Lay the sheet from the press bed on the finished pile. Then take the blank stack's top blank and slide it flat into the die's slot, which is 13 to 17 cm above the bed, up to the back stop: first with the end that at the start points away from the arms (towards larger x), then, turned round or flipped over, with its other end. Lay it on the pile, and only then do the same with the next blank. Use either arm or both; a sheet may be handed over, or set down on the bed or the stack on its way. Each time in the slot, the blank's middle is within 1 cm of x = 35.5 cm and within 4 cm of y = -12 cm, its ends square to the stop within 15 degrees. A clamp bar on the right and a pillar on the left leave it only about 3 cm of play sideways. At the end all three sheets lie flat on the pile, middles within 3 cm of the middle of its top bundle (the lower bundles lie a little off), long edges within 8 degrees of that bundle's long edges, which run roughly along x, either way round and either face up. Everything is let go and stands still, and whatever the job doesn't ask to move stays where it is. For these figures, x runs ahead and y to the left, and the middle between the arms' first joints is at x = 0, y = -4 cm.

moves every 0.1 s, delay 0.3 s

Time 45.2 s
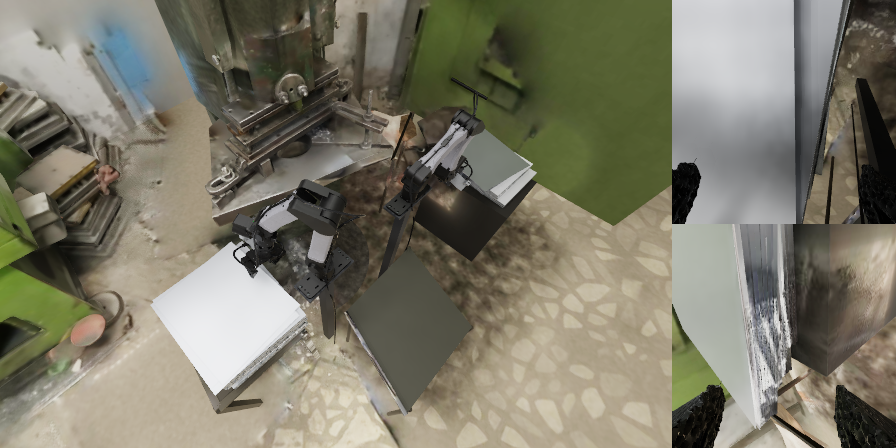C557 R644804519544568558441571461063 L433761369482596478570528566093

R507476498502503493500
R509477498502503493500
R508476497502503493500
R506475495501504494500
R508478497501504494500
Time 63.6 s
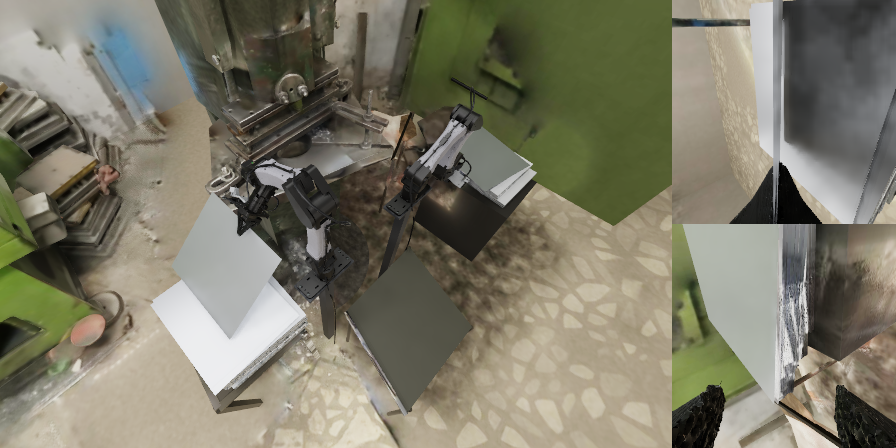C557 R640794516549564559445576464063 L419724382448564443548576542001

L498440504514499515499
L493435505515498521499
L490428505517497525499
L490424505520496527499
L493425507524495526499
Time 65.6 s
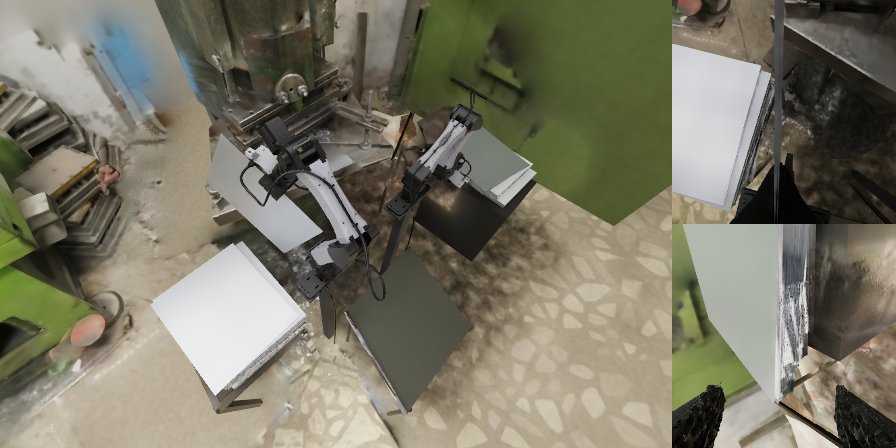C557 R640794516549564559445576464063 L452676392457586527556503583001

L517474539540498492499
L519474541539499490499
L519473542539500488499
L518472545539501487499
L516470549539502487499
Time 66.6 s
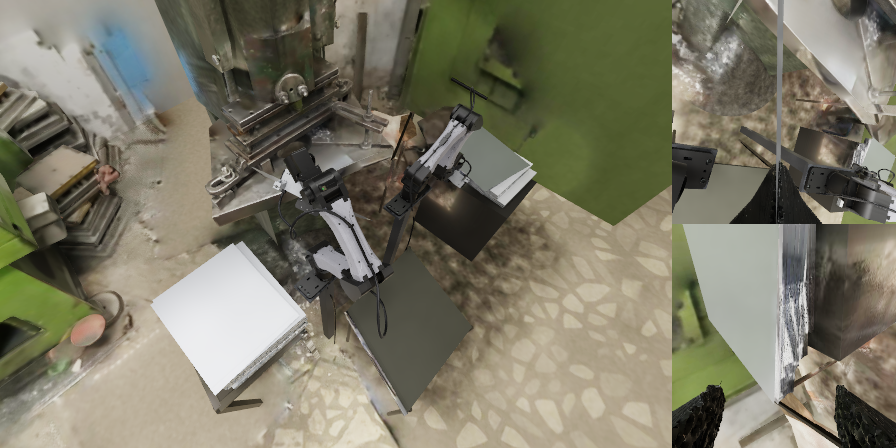C557 R640794516549564559445576464063 L482685395497579561541446573001

L496448552538505500499
L500450555539507496499
L503452556541510493499
L506454560543513490499
L509455559545517490499
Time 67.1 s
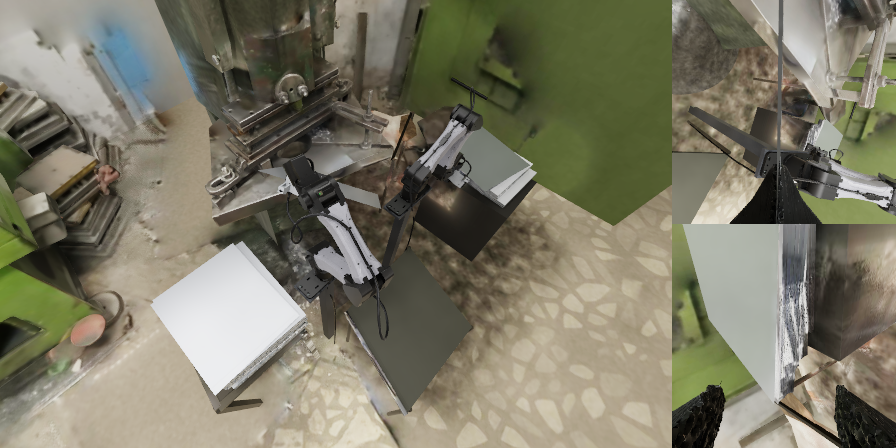C557 R640794516549564559445576464063 L487688403513568572529428563001

L510452557546519491499
L511455554548522492499
L513459551548525491499
L513470548548529491499
L513480546549533491499
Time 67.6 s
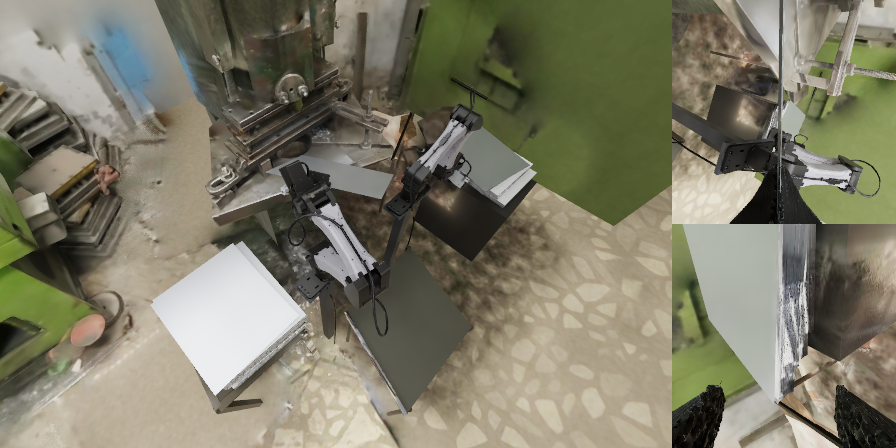C557 R640794516549564559445576464063 L490694415530553579515415550001

L512478539546531494499
L507488539544532493499
L503496537542532493499
L501500534540531494499
L492490531542531496499
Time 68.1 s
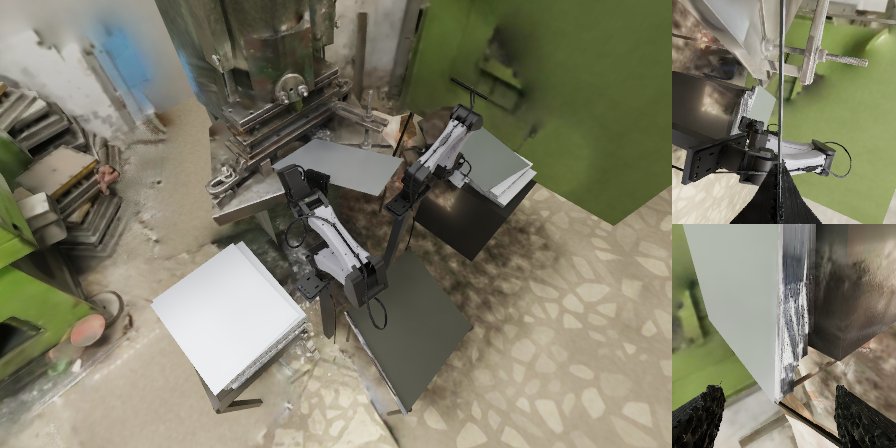C557 R640794516549564559445576464063 L491697424543535583508407535001

L484479529544532499499
L486477523541530500499
L489479517538529500499
L492483512534527501499
L496488506529525501499
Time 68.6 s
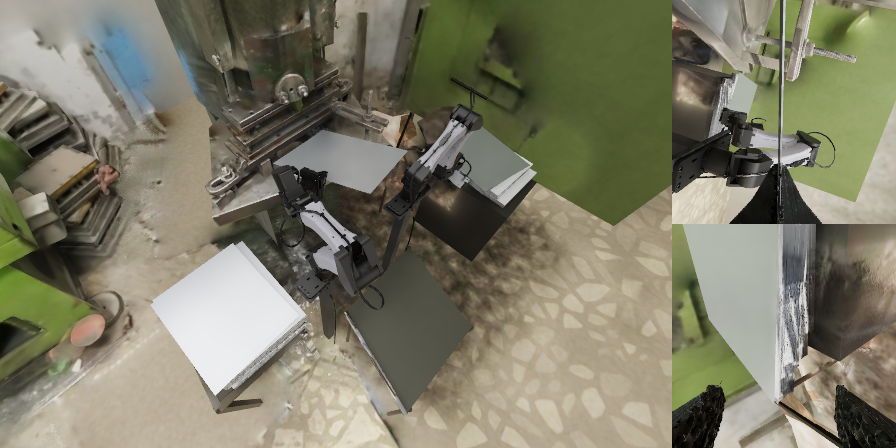C557 R640794516549564559445576464063 L489701432552523582500404526001

L499491502526523502499
L501490498524521503499
L504485495522518506499
L506479494522515508499
L508474493521513511499
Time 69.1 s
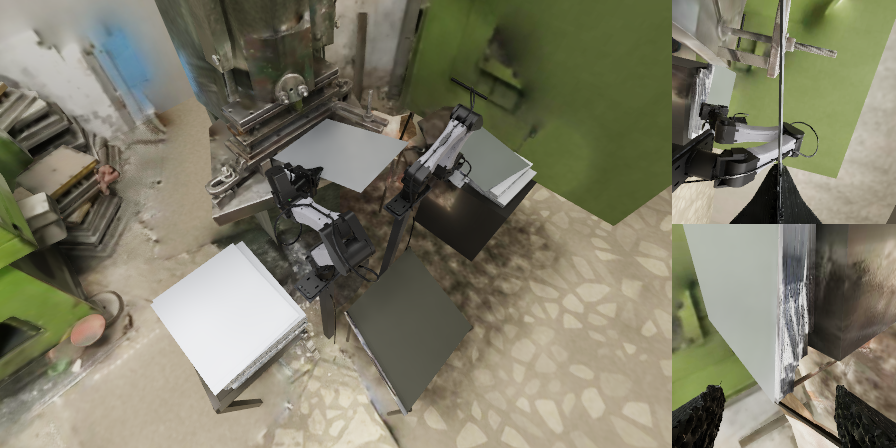C557 R640794516549564559445576464063 L485703437560510579493402517001

L508472493520510512499
L507473494519509512499
L505474495518507512499
L504475496518507511499
L504476496517506511499
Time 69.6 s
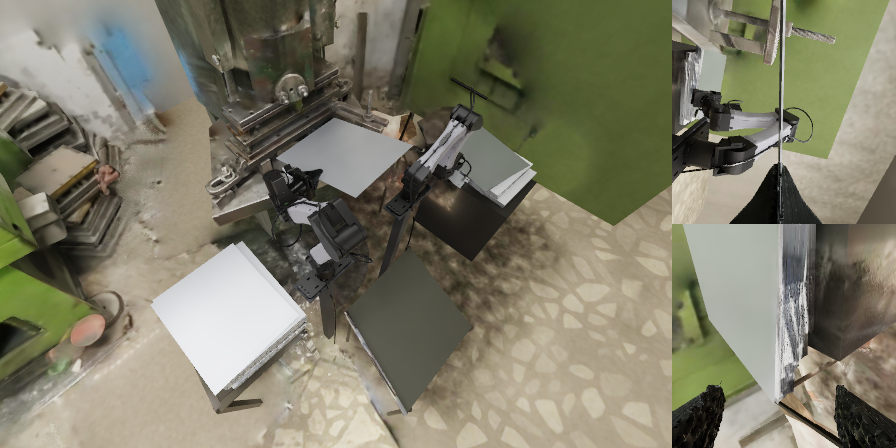C557 R640794516549564559445576464063 L486704437566503575490401514001

L504477496516506511499
L504479496515506510499
L504480496514506510499
L504480496514505510499
L503480497514505510499
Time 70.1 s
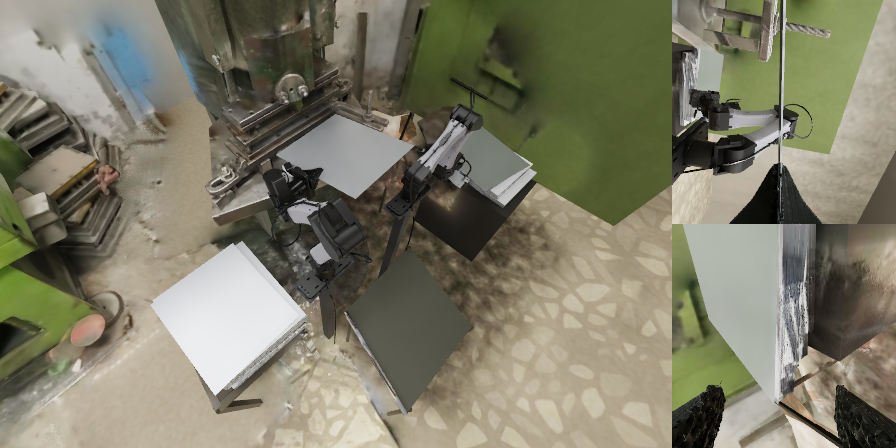C557 R640794516549564559445576464063 L486703437567502574492401511001

L503479497515505510499
L503478497515505510499
L503478497515505510499
L503479497514505510499
L503479497514505510499
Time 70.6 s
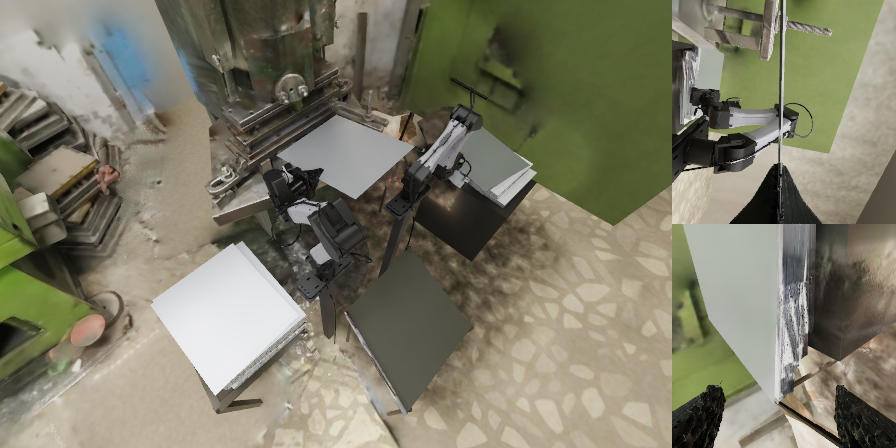C557 R640794516549564559445576464063 L486703436568502573491401511001

L503479497514505510499
L503478497515505510499
L503478497515505510499
L500500500500500500499
hold
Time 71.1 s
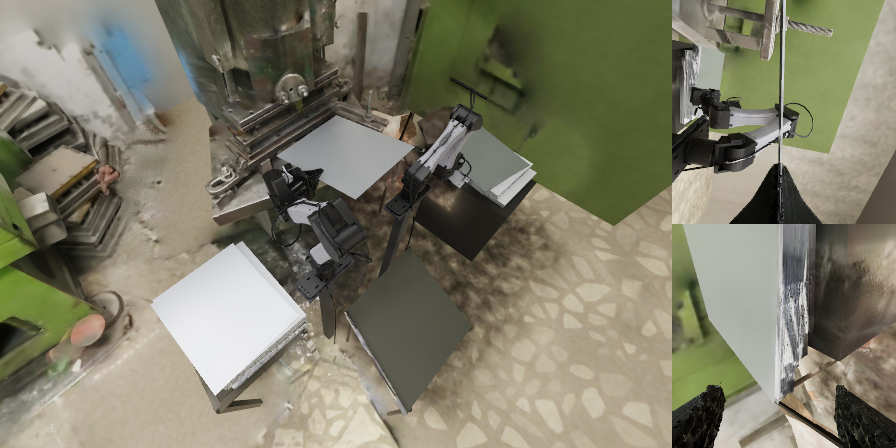C557 R640794516549564559445576464063 L486703436568502573491401511001

hold
L499491501507501505499
L500486501511502507499
L501484501512503508499
L501484500512503508499
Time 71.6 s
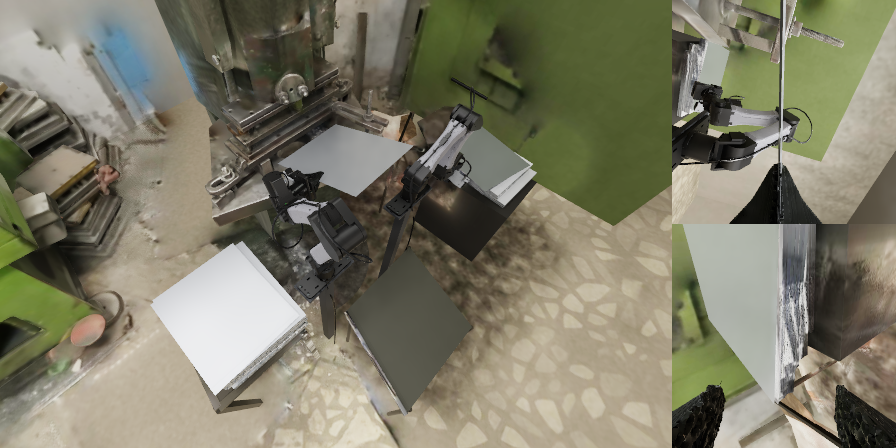C557 R640794516549564559445576464063 L486707436566505575485403521001

L501484500512503508499
L501484500512504508499
L501483500512504508499
L501483501513504508499
L500481501513504508499
L500481501513503508499
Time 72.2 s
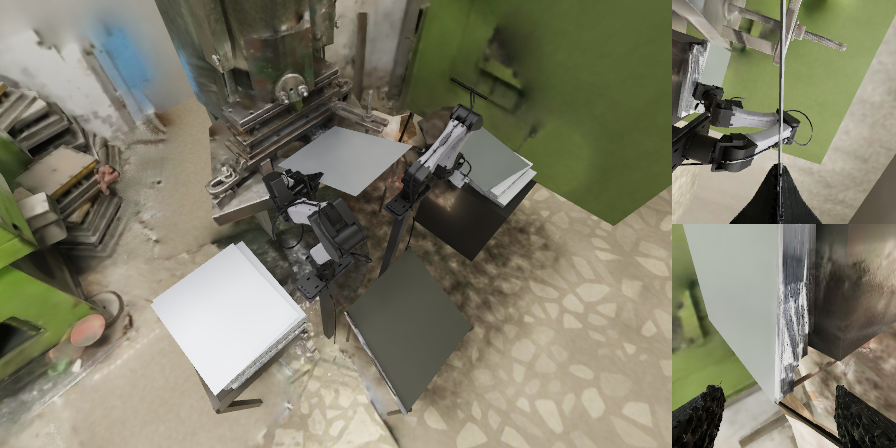C557 R640794516549564559445576464063 L486708436566506575484404522001

L500481501513503508499
L500481501513504508499
L501481501514504508499
L501481501514504508499
L501481501514504508499
L501481501513504508499
L501482500512504507499
L501482500512504507499
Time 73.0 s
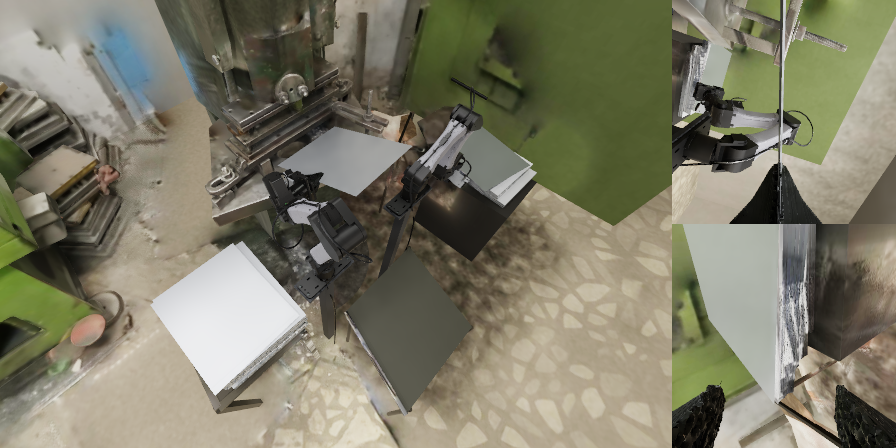C557 R640794516549564559445576464063 L486708436566506575484404522001

L501482500512504507499
L501482500512504507499
L501482500512504507499
L501483500512504507499
L501483500512504507499
L501484501512503508499
L500485501511502507499
L499486502511502507499
L500487501510502507499
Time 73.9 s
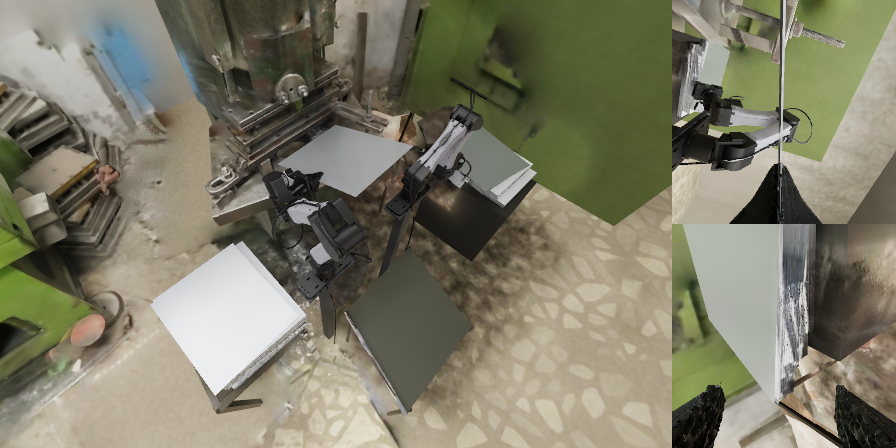C557 R640794516549564559445576464063 L486707436567505574485403520001

L500488501510502507499
L500489501509502507499
L500489501509502507499
L500489501509501507499
L500487501511502508499
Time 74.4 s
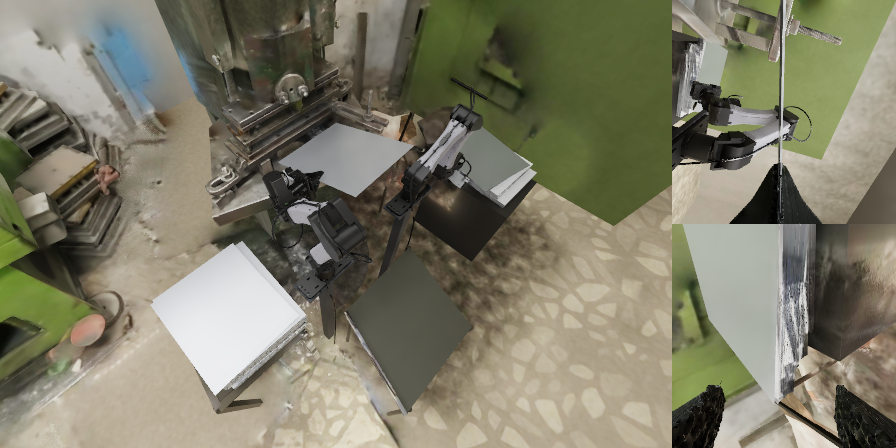C557 R640794516549564559445576464063 L486706436567504574485403519001

L501482500514504509499
L503477499518505511499
L503477498518506511499
L503482498516505510499
L502488499512503508499
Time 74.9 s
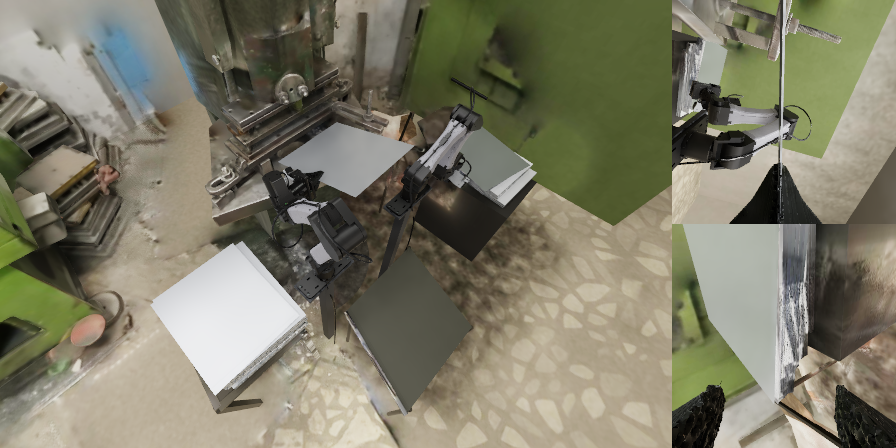C557 R640794516549564559445576464063 L486705436568503574486402517001

L500492500509501507499
L498494502508499506499
L497495503507498506499
L497495503507497506499
L496496504506497506499
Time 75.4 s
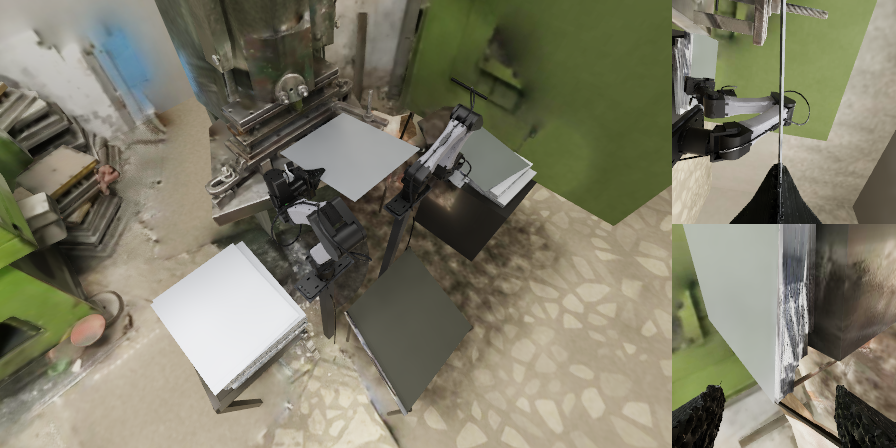C557 R640794516549564559445576464063 L488701435572499569490401509001

L496496504506497506499
L496496504506497506499
L496495504507497506499
L496495504507497507499
L496495504507497506499
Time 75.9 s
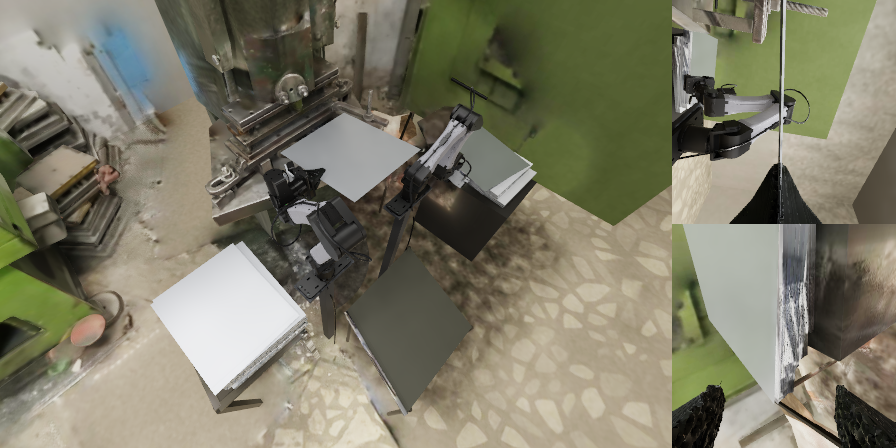C557 R640794516549564559445576464063 L488701435573499569490401509001

L496496504506497506499
L496496504506497505499
L496496504505497505499
L496496504505497505499
L497497503505497504499
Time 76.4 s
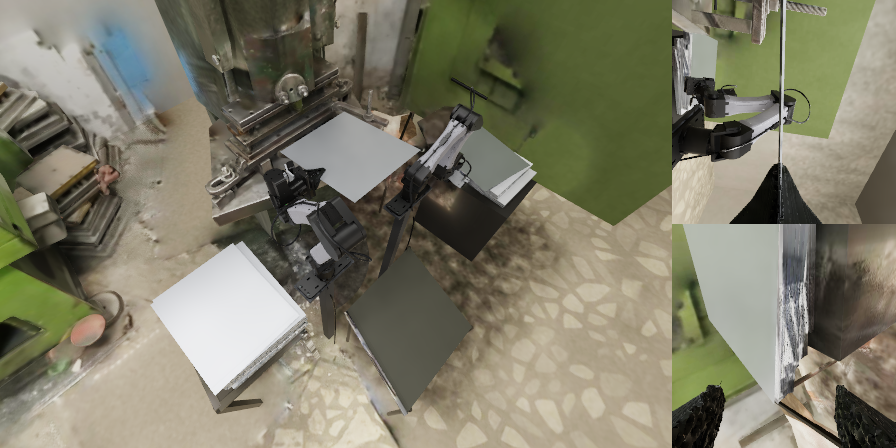C557 R640794516549564559445576464063 L488701435573499569492401507001

L496496504505497504499
L496496504505497504499
L496497504504497504499
L497498503504497504499
L497498503504497504499
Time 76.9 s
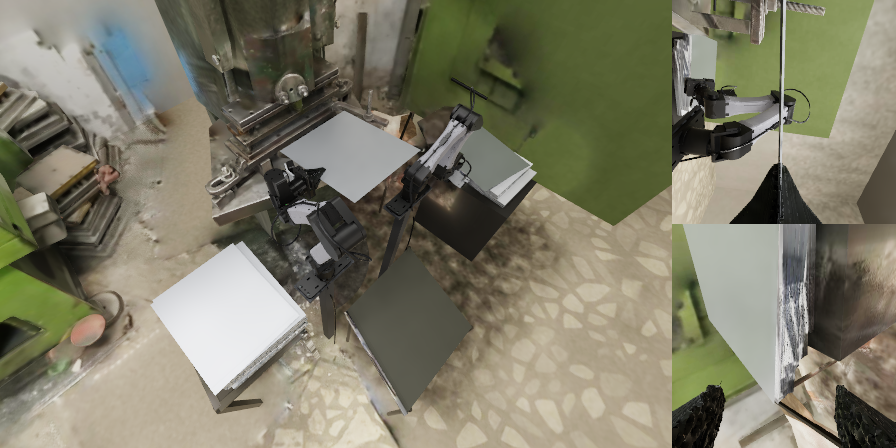C557 R640794516549564559445576464063 L488700435573499569492400506001

L497498503504497504499
L497498503504497504499
L497498503504497504499
L496498503504497504499
L496497504504497504499
L497497503504497504499
L497497503504497504499
L497497503504497504499
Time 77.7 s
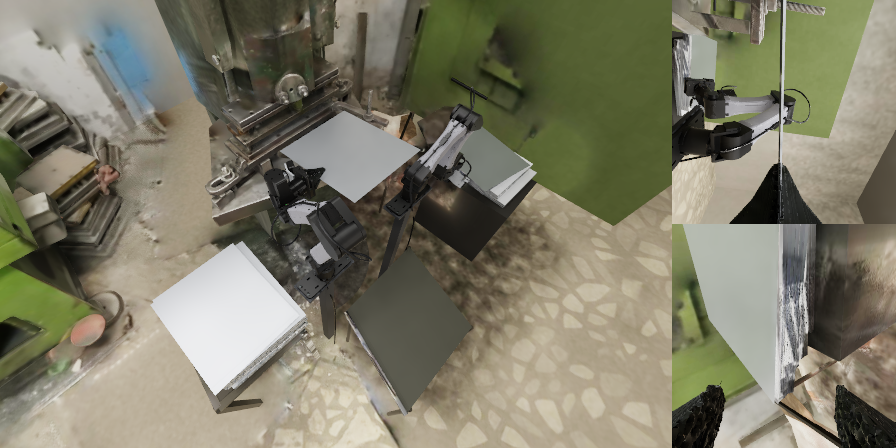C557 R640794516549564559445576464063 L488700435573499569492401507001

L497498503504497504499
L497498503504497504499
L497497503504497504499
L497498503504497504499
L490509504508493507499
L482520506512490511499
L478530511511490510499
L477532516509492509499
L478522521510494510499
L477515523511496511499
L474503525511497511499
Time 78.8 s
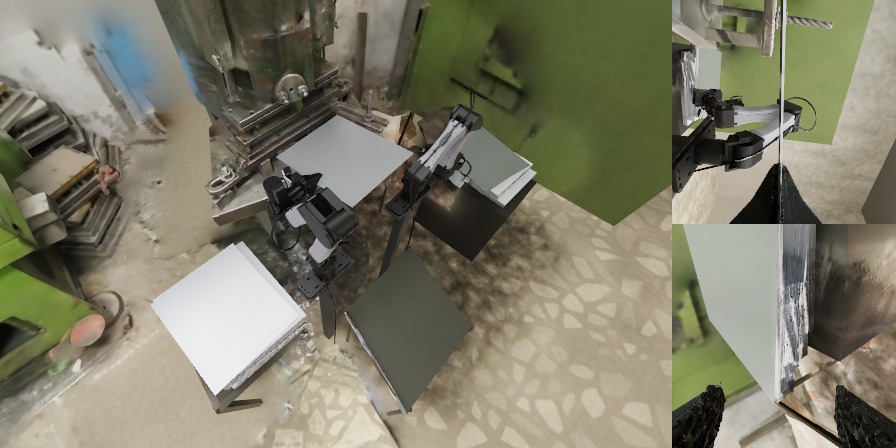C557 R640794516549564559445576464063 L484709435570499572493400505001

L471493529512498511499
L469488531512499511499
L469491531510500510499
L471494528507501507499
L473496526505502505499
